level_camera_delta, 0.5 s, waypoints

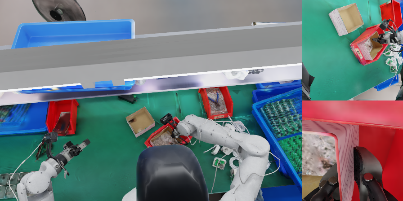R 124 1242 366, -24 97 9, 74 12 66, 5. L -334 942 243, 46 48 75, 74 -67 -2, 120. Camera 1305, -1 90 43, 100 1 0

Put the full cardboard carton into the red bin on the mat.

R500509500500500500495 L500500500
